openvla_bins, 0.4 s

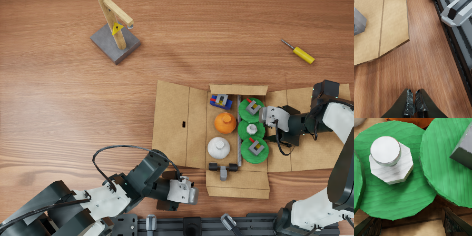R 266 34 896, -56 15 82, 17 -94 29, 57. L 41 218 844, 81 32 49, -16 93 -34, 0. Camera 890, -5 -32 -95

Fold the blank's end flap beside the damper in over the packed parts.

128 128 128 129 128 128 154 129 128 128 128 128 128 0
